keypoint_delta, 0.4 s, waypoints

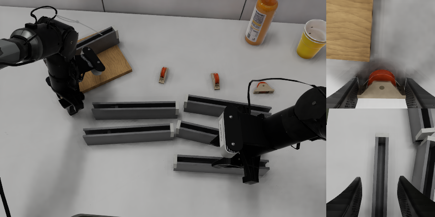R 109 584 210, -58 82 0, 2 1 100, 37. L -234 672 375, -14 98 -11, 58 0 -82, 49. Camera 687, 0 88 47, 100 0 0

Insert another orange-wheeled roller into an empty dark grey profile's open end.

R500500500500500496500500505 L494463494482502537530502466
